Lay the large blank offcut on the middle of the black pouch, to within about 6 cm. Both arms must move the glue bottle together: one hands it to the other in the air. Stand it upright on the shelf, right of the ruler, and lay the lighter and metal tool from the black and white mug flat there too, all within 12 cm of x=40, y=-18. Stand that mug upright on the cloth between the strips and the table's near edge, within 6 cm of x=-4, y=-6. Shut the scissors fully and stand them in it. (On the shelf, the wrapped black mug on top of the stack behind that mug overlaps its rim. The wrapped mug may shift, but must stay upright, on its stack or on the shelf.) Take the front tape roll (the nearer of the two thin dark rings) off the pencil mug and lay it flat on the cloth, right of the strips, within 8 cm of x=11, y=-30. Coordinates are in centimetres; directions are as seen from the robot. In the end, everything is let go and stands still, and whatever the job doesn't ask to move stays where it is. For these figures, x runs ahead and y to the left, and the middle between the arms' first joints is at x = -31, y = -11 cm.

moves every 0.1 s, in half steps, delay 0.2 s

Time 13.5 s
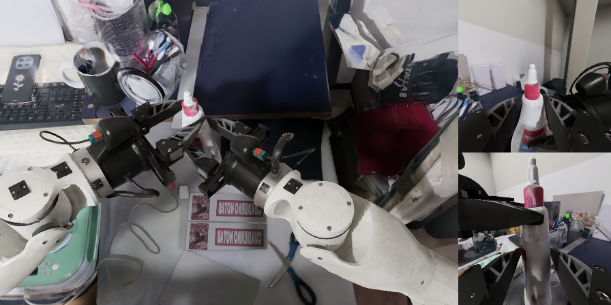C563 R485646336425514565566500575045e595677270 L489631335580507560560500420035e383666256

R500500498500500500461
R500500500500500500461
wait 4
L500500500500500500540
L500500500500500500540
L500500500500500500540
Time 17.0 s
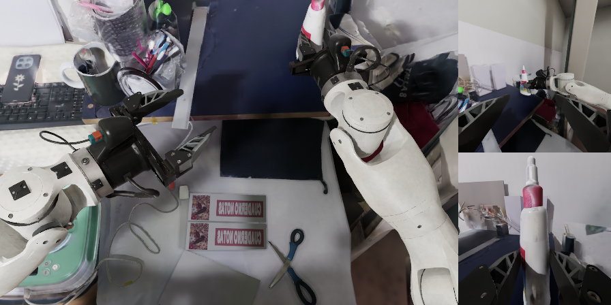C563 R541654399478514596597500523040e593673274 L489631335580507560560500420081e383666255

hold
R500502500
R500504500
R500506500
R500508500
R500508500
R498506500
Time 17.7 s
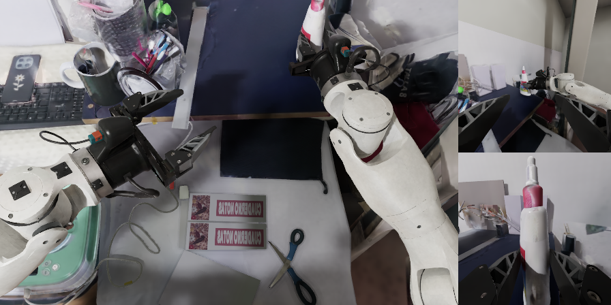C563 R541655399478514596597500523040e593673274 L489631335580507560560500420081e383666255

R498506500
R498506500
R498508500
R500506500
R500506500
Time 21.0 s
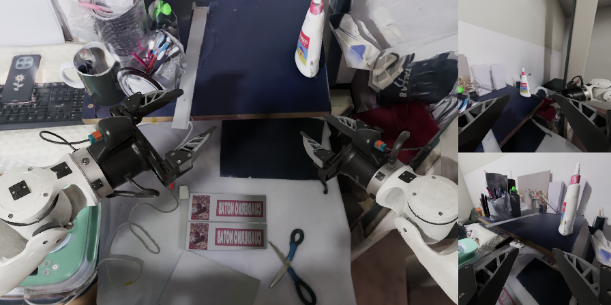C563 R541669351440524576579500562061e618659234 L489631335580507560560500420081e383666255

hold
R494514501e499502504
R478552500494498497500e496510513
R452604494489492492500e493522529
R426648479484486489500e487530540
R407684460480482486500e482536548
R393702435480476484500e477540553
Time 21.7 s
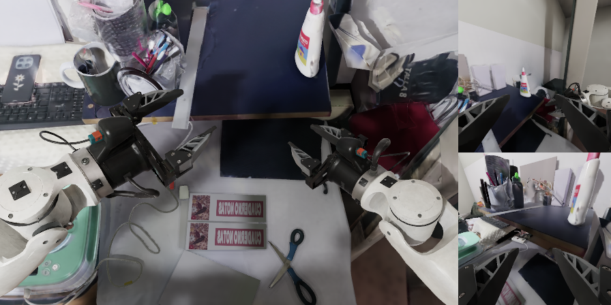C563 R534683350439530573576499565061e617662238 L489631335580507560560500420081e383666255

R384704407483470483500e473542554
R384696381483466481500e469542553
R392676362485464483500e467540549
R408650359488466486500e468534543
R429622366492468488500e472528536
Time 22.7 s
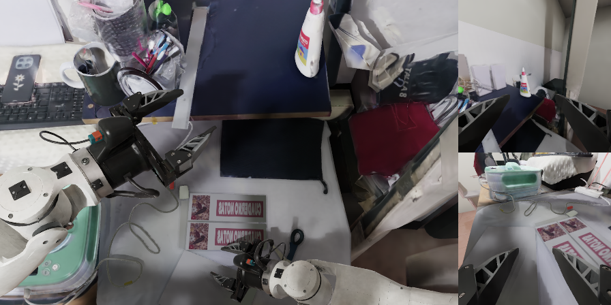C563 R493754304424557532539500592061e605677258 L489631335580507560560500420081e383666255

hold
hold
R498502502500500500468
R495504503500500500468
R493510507500500500480
R490512509
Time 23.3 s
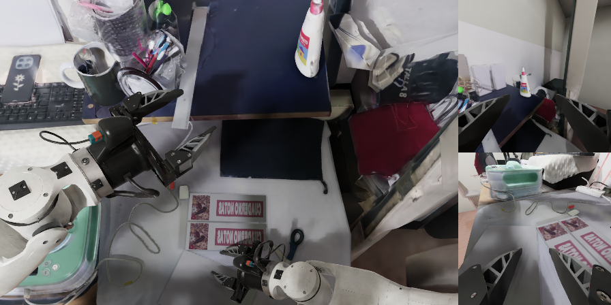C563 R493754303424557532539500592042e604678258 L489631335580507560560500420081e383666255

R490514509
R490516509
R493518507
R497518506
R500518502
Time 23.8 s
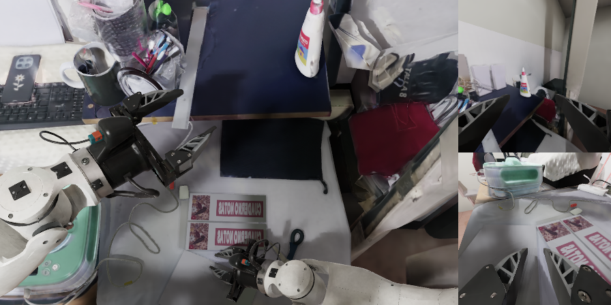C563 R490758305424557532538500592030e602680261 L489631335580507560560500420081e383666255

R500518500
R500514500
R502510500
R502504500500500500470
R500502500500500500470
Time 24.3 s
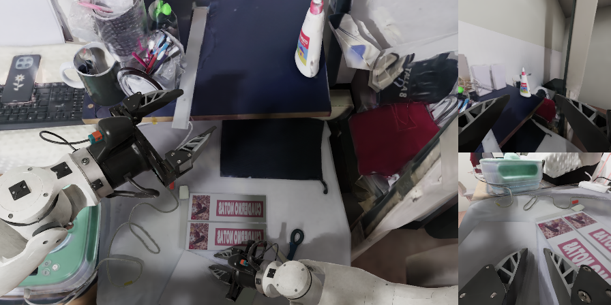C563 R490761305424557532539500592030e600682261 L489631335580507560560500420081e383666255

R502502500500500500483
R502502500500500500492
R500502500500500500492
R500502500500500500492
R497486491
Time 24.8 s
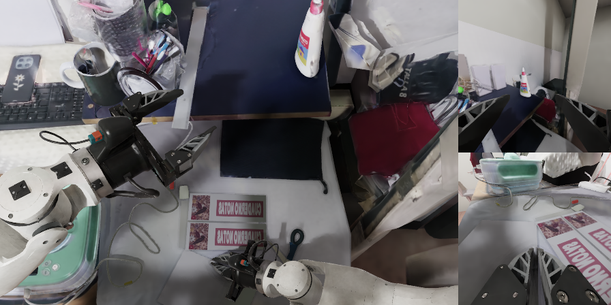C563 R490761305424557532539500592009e601682261 L489631335580507560560500420081e383666255

R494472485
R485438469
R478412460
R474390459
R476384461
R481378470
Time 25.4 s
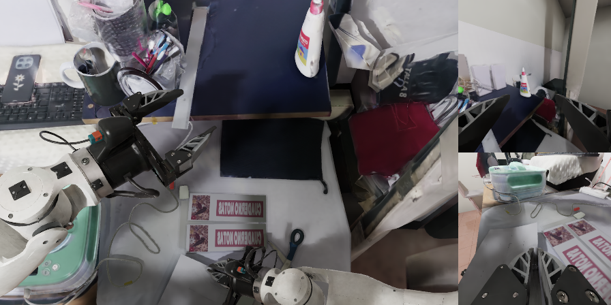C563 R488750298425558532539500592009e604678259 L489631335580507560560500420081e383666255

R482376475
R485378481
R485384479
R488412486
R491440494502494502492
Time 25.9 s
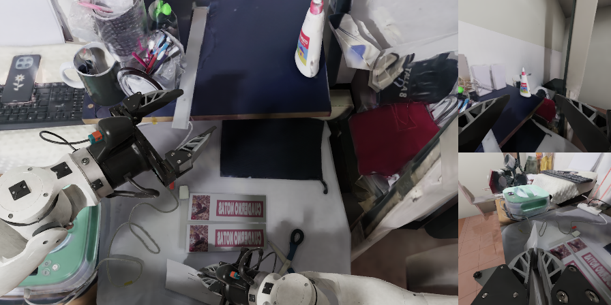C563 R484722291425558531539501592008e608670257 L489631335580507560560500420081e383666255

R496470501
R497486504
R498494500
R498496500
R500496500
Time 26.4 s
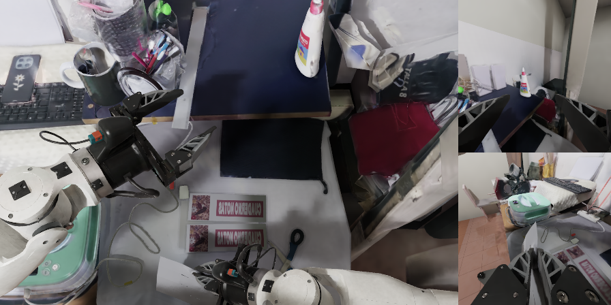C563 R483713290424557530537501593008e608667258 L489631335580507560560500420081e383666255

R500496500
R500496500
hold
hold
hold
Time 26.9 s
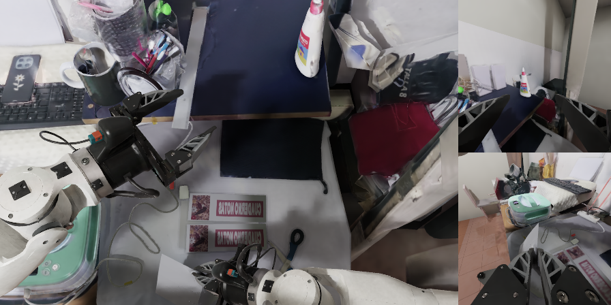C563 R483712290423557530537501593008e608667258 L489631335580507560560500420081e383666255

hold
hold
hold
hold
hold
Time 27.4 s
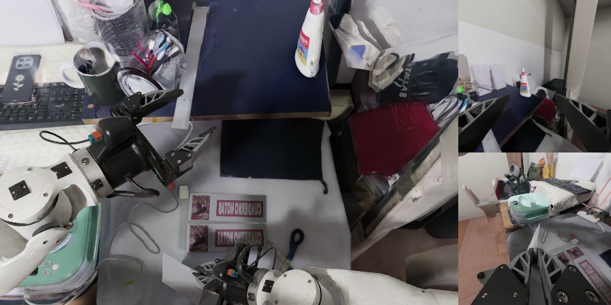C563 R483712290423557530537501593008e608667258 L489631335580507560560500420081e383666255

hold
hold
hold
hold
hold
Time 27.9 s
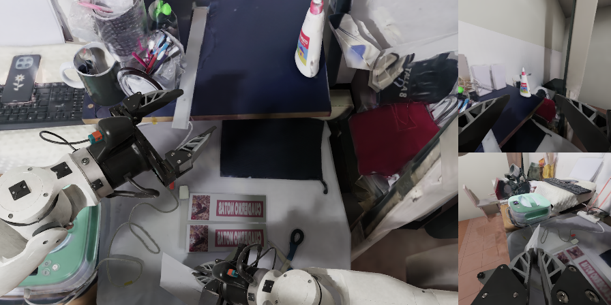C563 R483712290423557530537501593008e608667258 L489631335580507560560500420081e383666255

hold
hold
hold
hold
hold
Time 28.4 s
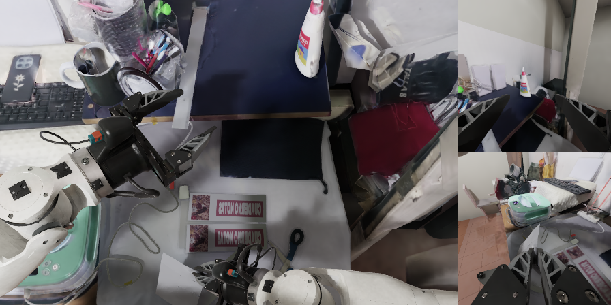C563 R483712290423557530537501593008e608667258 L489631335580507560560500420081e383666255

hold
hold
hold
hold
hold
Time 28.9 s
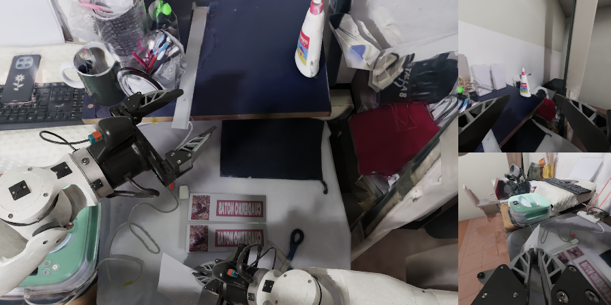C563 R483712290423557530537501593008e608667258 L489631335580507560560500420081e383666255

hold
hold
hold
hold
hold
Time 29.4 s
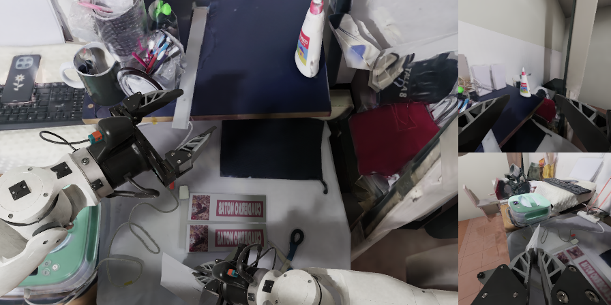C563 R483712290423557530537501593008e608667258 L489631335580507560560500420081e383666255

hold
hold
hold
hold
hold
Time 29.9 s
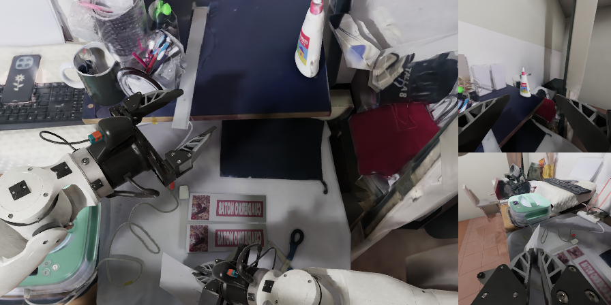C563 R483712290423557530537501593008e608667258 L489631335580507560560500420081e383666255

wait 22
R499500516500504500492e497502506
R498500559504518503492e489504516
R503500616507534507492e479506531
R513500660509548510492e471506542
R532504692511560508492e461506550
R551504703513570508492e454506555
R569504700511574508492e450506554
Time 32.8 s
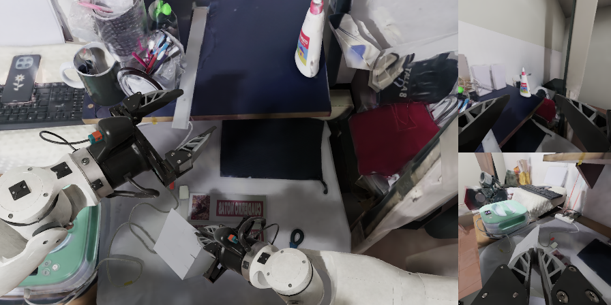C563 R484711315432551553561499579008e603668264 L489631335580507560560500420081e383666255

R581506678507574505492e447504552
R590504651505570505492e450502546
R582504613506560503492e455500537
R570506579504548501492e465498528
R541506544502528502492e477498516
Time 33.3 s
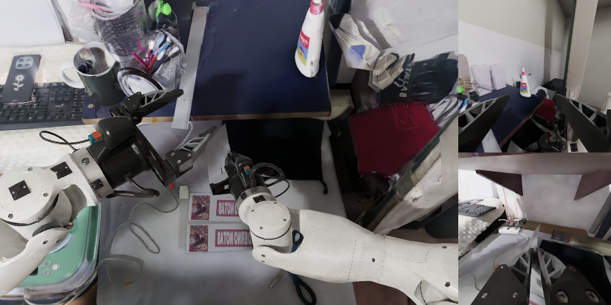C563 R503711360475542587596500528008e592669276 L489631335580507560560500420081e383666255

R519504517500512500492e491500507
R507504505
R500504500
hold
hold
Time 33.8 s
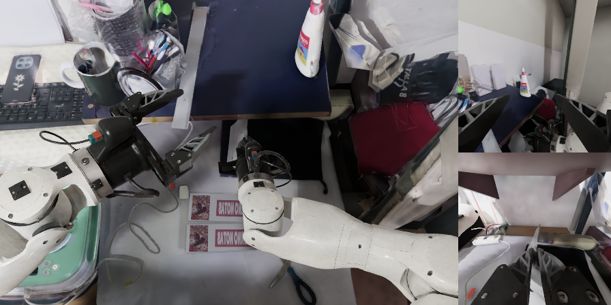C563 R510711368491540591599500510008e587669280 L489631335580507560560500420081e383666255

hold
hold
R502518502496500501492e500500500
R505556505488498500492e495498503
R515606509480498501492e488496510
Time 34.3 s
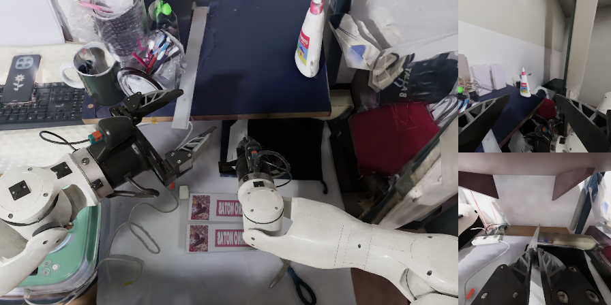C563 R510712368491541591599500510008e587669280 L489631335580507560560500420081e383666255

R534642516476502500492e481492515
R561656523474504498492e475492518
R588648531478508496492e475488518
R612622545487512496492e473488518
R624588556497512493492e473486518
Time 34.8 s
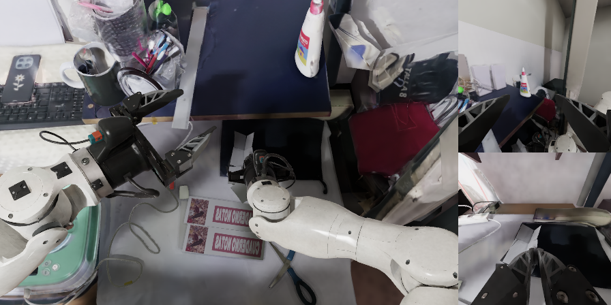C563 R517743371490558581599504509008e583667283 L489631335580507560560500420081e383666255

R629550566505512493492e475486516
R617518566512508492492e480486513
R594496557513506494492e484488509
R559490536509502495492e491492505
R526492517e498496502
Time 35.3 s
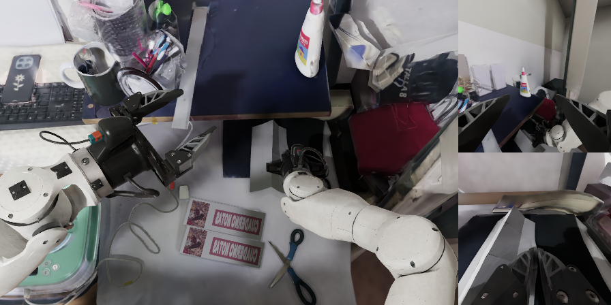C563 R545759385499558581600502500008e577665287 L489631335580507560560500420081e383666255

R505496505
hold
hold
hold
R502498502500500500522
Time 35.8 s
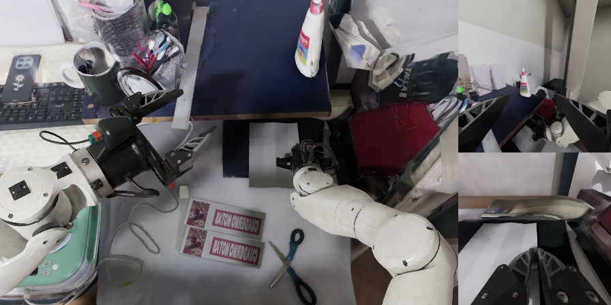C563 R550758388500556583600500500008e576664287 L489631335580507560560500420081e383666255

R500498500500500500522
R500500500500500500517
hold
hold
hold
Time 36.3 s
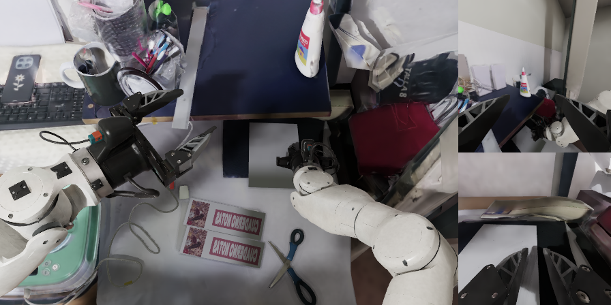C563 R550758388500556583600500500029e576663287 L489631335580507560560500420081e383666255

hold
R504490490500500500510
R507478483500500500510
R509452469498498500518
R510434455496496499513
R505422444492490499519
R499422437488486498513
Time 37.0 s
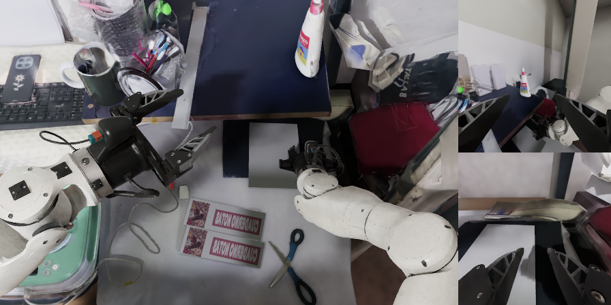C563 R552752383500557582600500500047e581657285 L489631335580507560560500420081e383666255

R495420434486484498520
R493422432484484499514
R495424436486484500514
R494426440488484500507
R495444457490488498500
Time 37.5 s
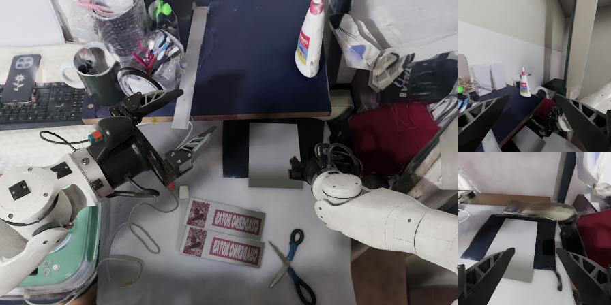C563 R552734366491567573599499513076e594639274 L489631335580507560560500420081e383666255

R496458473494492499500
R496480485
R499492496
hold
hold
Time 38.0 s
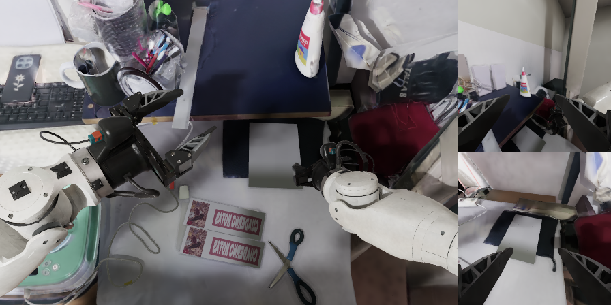C563 R551724358486572568598500520081e600631266 L489631335580507560560500420081e383666255

hold
L491502505498498500500e499500496
L471510517494494499500e492498485
L439520536488486498500e487496469
L406532551484478497500e481494454
L381540557482472497500e477486441
L362546558478468498500e477474433
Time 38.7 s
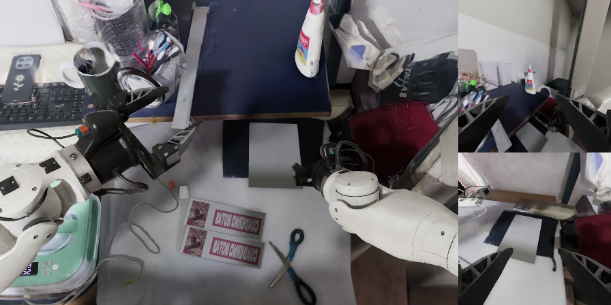C563 R551724358486572568598500520081e600631265 L480634340576509565565495424081e382665251

L347546553478466500500e479460432
L340542546479466505500e483446432
L346536537479466507500e490430439
L357522528482468511500e498418451
L376510524484472513500e506404465
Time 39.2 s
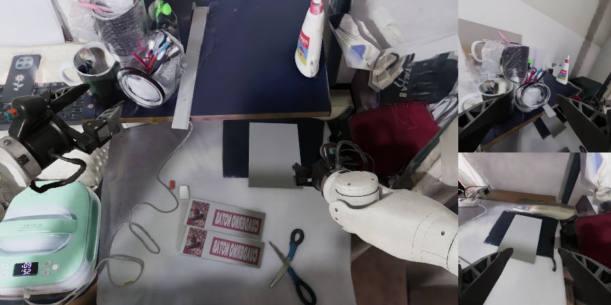C563 R551724358486572568598500520081e600631265 L444645353554524580584484448081e377655235

L404500526483478517500e515390484
L436490530487484518500e524396504
L472486532489492518500e531406519
L502484535489496516500e537414535
L528488539489502514500e539426545
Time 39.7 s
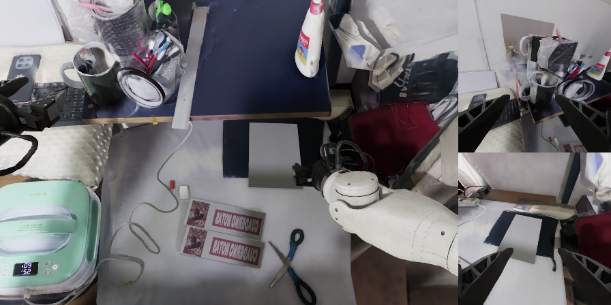C563 R551724358486572568598500520081e600631265 L420645359533541585594491467081e380632230

L544496538492506513500e540440549
L553502535492506509500e538452549
L556504530493508507500e533466544
L547504522495506505500e525478535
L528506513e515488521
